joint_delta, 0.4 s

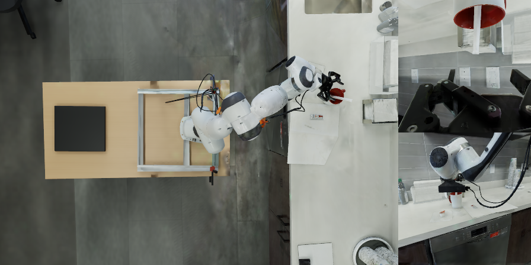R joints 26 11 3 -117 -97 129 126, 680 209 208, 85 -39 -36, 43 90 2, 88. Camera -43 43 2008, 0 -3 -100, 100 2 0

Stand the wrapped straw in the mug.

R501489503496522500472501
